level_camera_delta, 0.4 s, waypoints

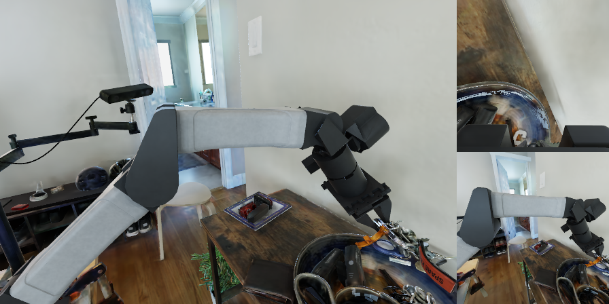R 269 289 355, 54 81 22, 83 -56 -1, 15. Camera 410, -2 31 95, 100 8 0

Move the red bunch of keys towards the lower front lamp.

R484502517493479505485
